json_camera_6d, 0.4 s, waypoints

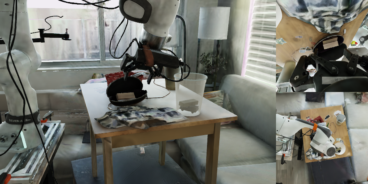R -5 -40 925, -28 74 61, -95 -13 -28, 88. Camera 327, 0 -96 -29
{"arm": {"position": [-0.005, -0.040, 0.925], "rotation": [0.132, 0.658, -0.742, -0.950, -0.130, -0.284], "gripper": 0.088}}

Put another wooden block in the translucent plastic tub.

{"arm": {"position": [-0.038, -0.015, 0.953], "rotation": [0.355, 0.707, -0.611, -0.887, 0.049, -0.459], "gripper": 0.088}}
